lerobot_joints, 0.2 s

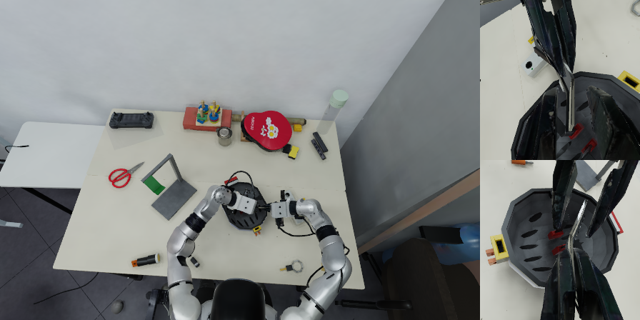R joints -98 -59 112 29 69 -34 53, 359 -67 170, 12 82 -56, 91 14 40, 3. L joints -81 34 -48 29 -20 9 -71, 358 -32 174, 2 -77 -63, -90 26 -35, 24. Camera 46 19 1061, 49 2 -87, 7 -100 2
{"right_j1.pos": -97.9, "right_j2.pos": -58.7, "right_j3.pos": 112.2, "right_j4.pos": 29.5, "right_j5.pos": 68.8, "right_j6.pos": -33.9, "right_j7.pos": 52.7, "right_grip.pos": 3, "left_j1.pos": -80.8, "left_j2.pos": 33.9, "left_j3.pos": -47.8, "left_j4.pos": 28.7, "left_j5.pos": -20.4, "left_j6.pos": 8.9, "left_j7.pos": -70.8, "left_grip.pos": 29}

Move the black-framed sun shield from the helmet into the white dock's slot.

{"right_j1.pos": -97.7, "right_j2.pos": -58.6, "right_j3.pos": 111.7, "right_j4.pos": 29.8, "right_j5.pos": 69.2, "right_j6.pos": -35.5, "right_j7.pos": 53.7, "right_grip.pos": 0, "left_j1.pos": -80.6, "left_j2.pos": 34.2, "left_j3.pos": -47.8, "left_j4.pos": 28.6, "left_j5.pos": -20.4, "left_j6.pos": 8.9, "left_j7.pos": -70.9, "left_grip.pos": 32}
